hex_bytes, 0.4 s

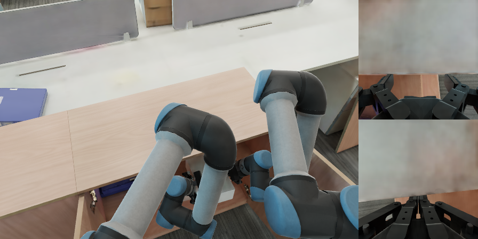R 238 1139 618, -35 90 26, -26 -36 90, 1. L 70 1148 548, 30 87 38, 27 31 -91, 85. Camera 1263, 0 76 65, 100 0 0

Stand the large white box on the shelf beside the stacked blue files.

78B8CA8C67C1808809FFE7E27208DF82980582100E
